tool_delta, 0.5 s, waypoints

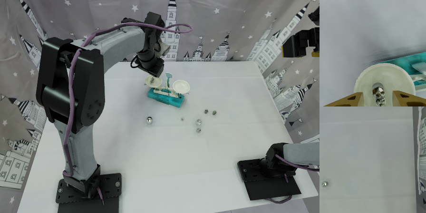R 446 314 394, -3 89 46, 100 0 7, 94. L 4 497 468, 19 93 31, 85 0 -52, 24. Camera 626, 5 85 52, 100 -6 0

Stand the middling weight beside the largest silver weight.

L481501527499488500499
